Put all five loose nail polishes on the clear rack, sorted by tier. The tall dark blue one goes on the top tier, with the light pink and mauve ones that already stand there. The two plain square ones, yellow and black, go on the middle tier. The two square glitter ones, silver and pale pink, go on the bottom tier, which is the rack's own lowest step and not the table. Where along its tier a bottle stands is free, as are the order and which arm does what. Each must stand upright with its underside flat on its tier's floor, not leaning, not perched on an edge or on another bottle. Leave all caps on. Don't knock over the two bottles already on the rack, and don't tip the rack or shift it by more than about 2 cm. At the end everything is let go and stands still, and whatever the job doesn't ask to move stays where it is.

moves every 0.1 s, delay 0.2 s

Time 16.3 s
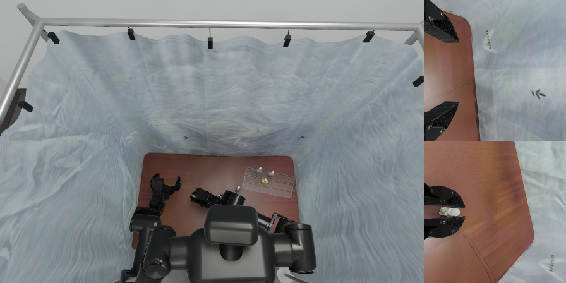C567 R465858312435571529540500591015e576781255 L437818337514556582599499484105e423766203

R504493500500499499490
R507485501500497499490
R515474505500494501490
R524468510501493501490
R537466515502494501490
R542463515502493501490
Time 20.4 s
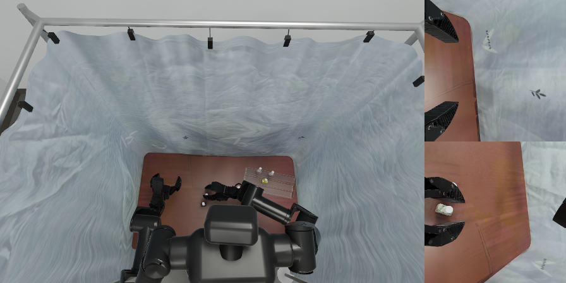C567 R484849315430570515521500598036e595775261 L437818337514556582599499484105e423766203

R500502498
R500502498
R500502498
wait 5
R500507500
R500513499
R501515498
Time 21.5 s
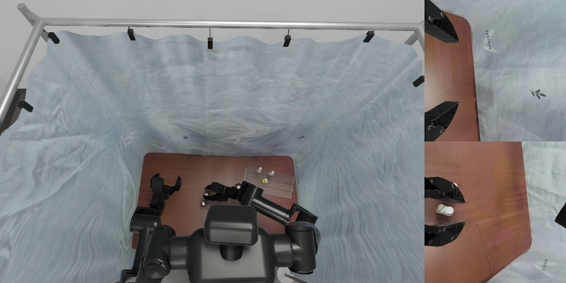C567 R484850315430570515521500598036e595775261 L437818337514556582599499484105e423766203

R501513498
R501510499
R500508499
R500507499
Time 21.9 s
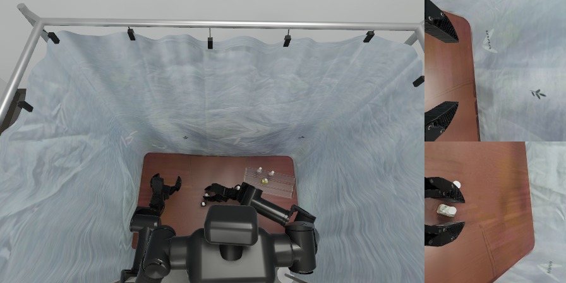C567 R484855315430570515521500598036e593775261 L437818337514556582599499484105e423766203

R500508499
R501508499
R500505499
R500502500
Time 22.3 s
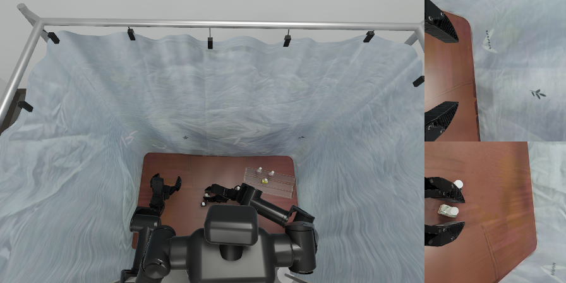C567 R484858314430570515521500598036e593776261 L437818337514556582599499484105e423766203

hold
hold
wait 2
R500500500501500500464
R500500500501500500464
